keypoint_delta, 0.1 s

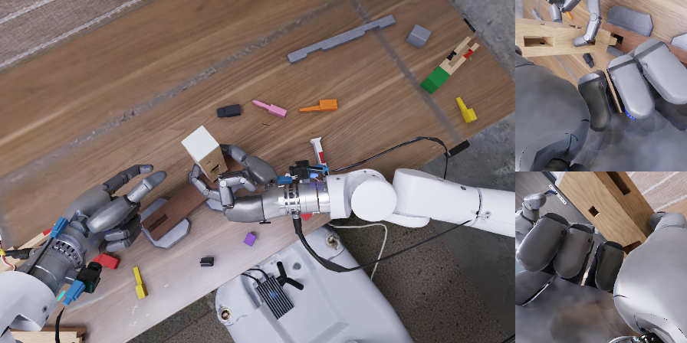R -89 577 151, -69 -2 73, 72 4 69, 40, tips -24 -140 238, -22 -186 237, -4 -138 138, 19 -142 130, 32 -145 124. L -160 520 96, 87 30 38, -42 86 28, 94, tips -62 117 230, -64 226 227, -18 138 131, 4 142 127, 22 145 123. Camera 768, 0 98 21, 100 0 0

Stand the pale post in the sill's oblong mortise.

R502507497528503527470500473t500501500i500501500 L500500500501500500501500500
